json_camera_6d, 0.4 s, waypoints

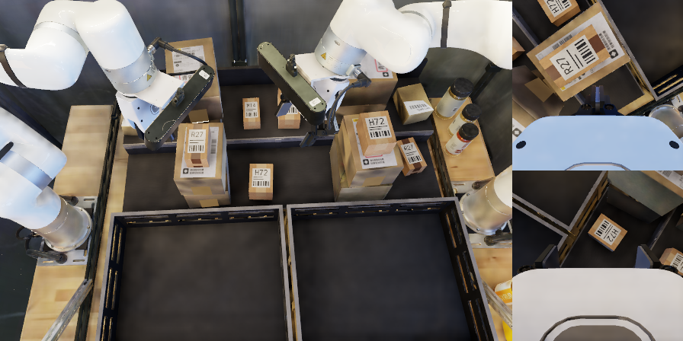R 76 -86 804, -35 61 71, -55 -74 38, 81. L -187 -75 811, 12 50 86, -53 77 -36, 0. Camera 988, -2 -43 -90
{"right": {"position": [0.076, -0.086, 0.804], "rotation": [-0.759, 0.261, -0.596, -0.551, -0.745, 0.376], "gripper": 0.081}, "left": {"position": [-0.187, -0.075, 0.811], "rotation": [0.839, 0.410, -0.357, -0.530, 0.766, -0.365], "gripper": 0.000}}

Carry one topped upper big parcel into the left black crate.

{"right": {"position": [-0.034, -0.060, 0.848], "rotation": [-0.841, -0.140, -0.523, -0.102, -0.908, 0.407], "gripper": 0.082}, "left": {"position": [-0.210, -0.058, 0.849], "rotation": [0.990, -0.011, -0.138, -0.050, 0.900, -0.432], "gripper": 0.000}}
